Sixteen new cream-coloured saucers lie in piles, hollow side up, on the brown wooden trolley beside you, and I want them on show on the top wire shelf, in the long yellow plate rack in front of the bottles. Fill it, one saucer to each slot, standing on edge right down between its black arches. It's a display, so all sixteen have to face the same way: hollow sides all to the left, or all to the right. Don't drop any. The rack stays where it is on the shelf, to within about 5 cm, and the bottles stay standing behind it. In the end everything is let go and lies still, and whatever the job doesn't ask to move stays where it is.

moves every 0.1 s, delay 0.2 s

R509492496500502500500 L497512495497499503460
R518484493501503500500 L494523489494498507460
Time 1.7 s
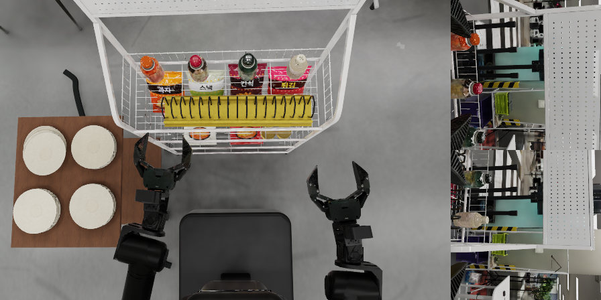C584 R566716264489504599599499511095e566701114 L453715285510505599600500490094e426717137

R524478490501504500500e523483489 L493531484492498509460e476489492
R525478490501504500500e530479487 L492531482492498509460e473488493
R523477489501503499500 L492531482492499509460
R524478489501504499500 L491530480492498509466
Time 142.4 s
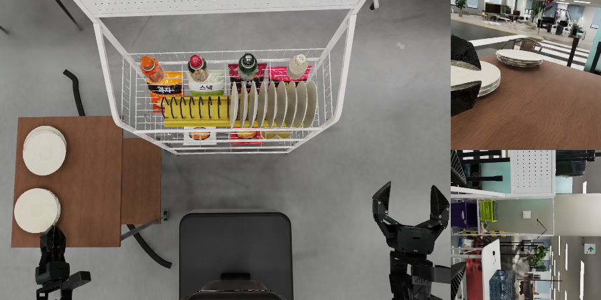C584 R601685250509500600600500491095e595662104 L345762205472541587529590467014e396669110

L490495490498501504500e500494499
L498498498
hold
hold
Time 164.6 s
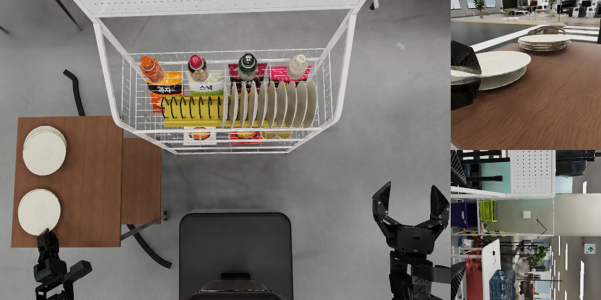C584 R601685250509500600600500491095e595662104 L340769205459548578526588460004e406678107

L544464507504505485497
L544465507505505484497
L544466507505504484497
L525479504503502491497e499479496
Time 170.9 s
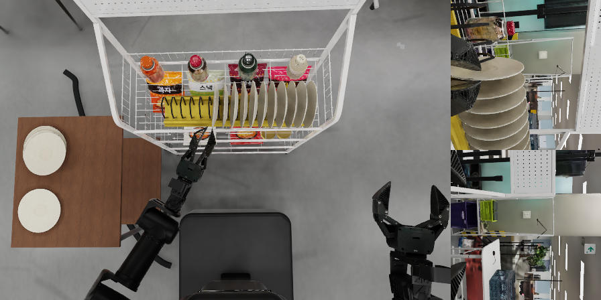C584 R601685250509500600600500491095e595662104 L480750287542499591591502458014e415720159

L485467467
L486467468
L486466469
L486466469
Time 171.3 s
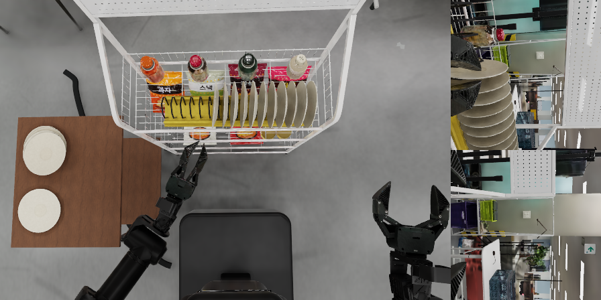C584 R601685250509500600600500491095e595662104 L474738274542499591591502458014e403711148

L486466469
L492481481
L498494494
L498502500
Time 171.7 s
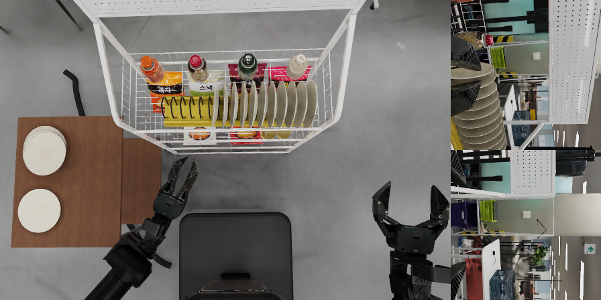C584 R601685250509500600600500491095e595662104 L469724262542499591591502458014e392700140

L498502500
L498502500
L499503499
L499502500
hold
L494506500500499502500e499498498
L478517501500497508500e499495494
L456532500501494515500e498490489
L434547497501491522500e497486484
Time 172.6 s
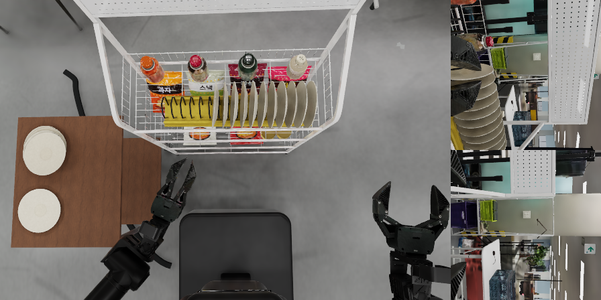C584 R601685250509500600600500491095e595662104 L467725261541500591591504459014e391697138

L414558489499490529500e497482480
L397562478498491534500e496476477
L382560465496492537500e495472477
L372556451493493539500e495468477
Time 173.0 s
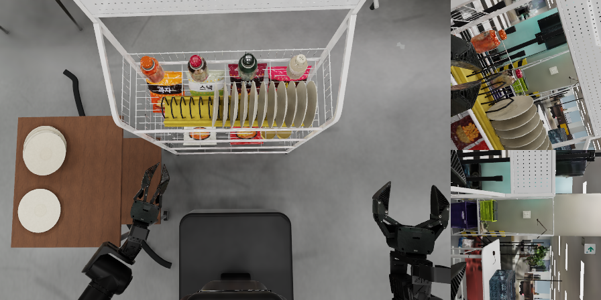C584 R601685250509500600600500491095e595662104 L438744258528512595588536469014e390691132

L368545438490496540500e495465478
L369533428487498539500e495463481
L373519423486499537500e495463484
L384506421485501533500e496465488
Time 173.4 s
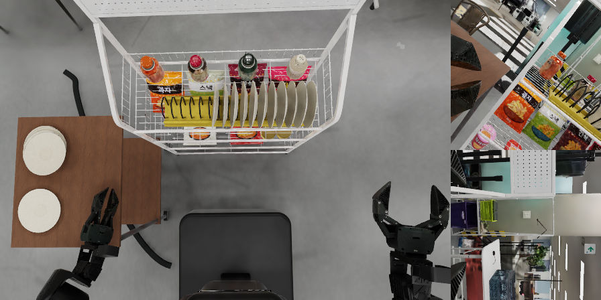C584 R601685250509500600600500491095e595662104 L388764236510533594558574468014e388678123

L398495425484501528500e497468491
L415488435486501523500e498473493
L438487451489501516500e498480497
L463490470494500509500e499488499
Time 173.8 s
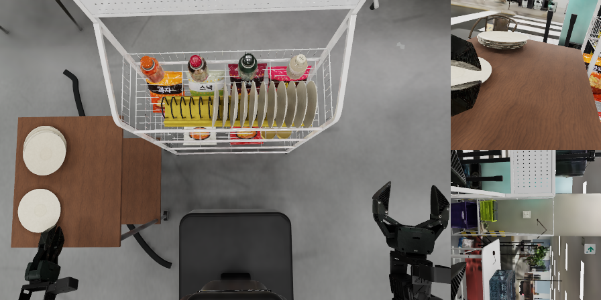C584 R601685250509500600600500491095e595662104 L345766205492553584522583449014e387665118

L486496488498500504500e500495499
L498500498
hold
hold
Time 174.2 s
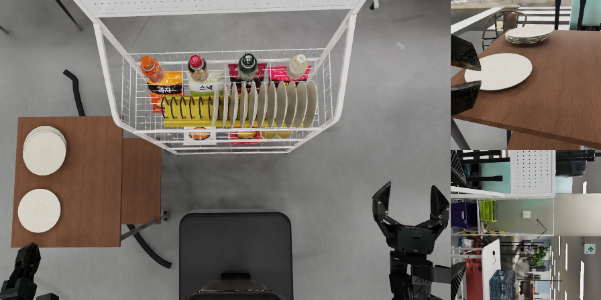C584 R601685250509500600600500491095e595662104 L332763194486558580512581443014e386661117

hold
L504511503499497500500
L508521506499493500500
L510526513501491499500
L508527518501490499500
L503519520501494499500
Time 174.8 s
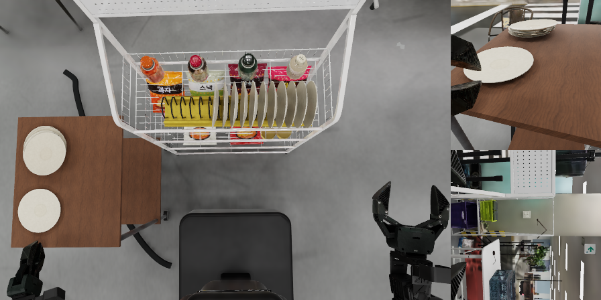C584 R601685250509500600600500491095e595662104 L333768195480560578515580442014e388664116

L501511518
L495505515
L494503513
L496501511
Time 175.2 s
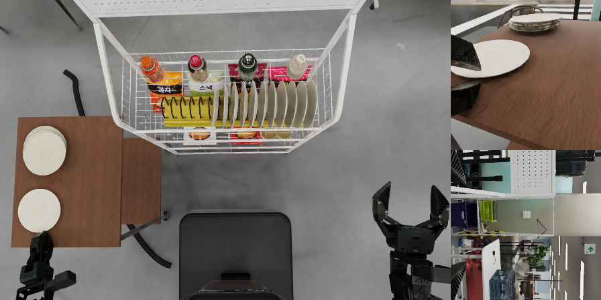C584 R601685250509500600600500491095e595662104 L334775202475559577519581444014e389670117

L497500507
L499500503500500500486
L499500502500500500486
L499500501500500500491
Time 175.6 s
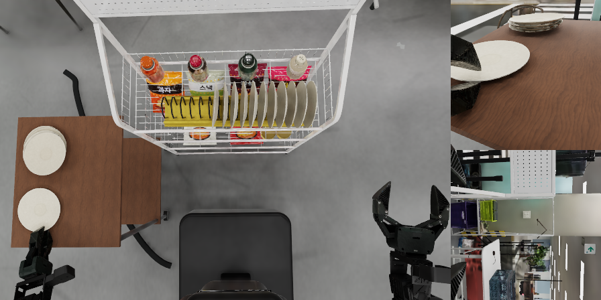C584 R601685250509500600600500491095e595662104 L332776205475559577520581444012e388672119

hold
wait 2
L507491502
L515482503
L530471505502500493496
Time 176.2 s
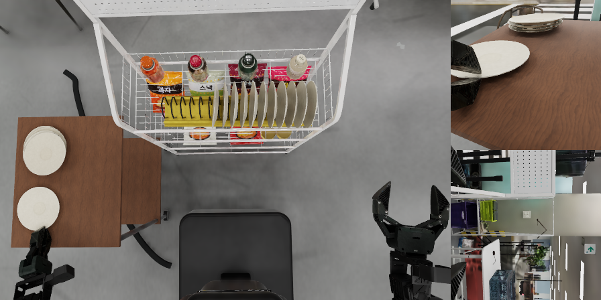C584 R601685250509500600600500491095e595662104 L332775206475559577519581444005e388671119

L540465507503501487496
L544463509504502485497
L544463509505502484497
L544464509505502483497
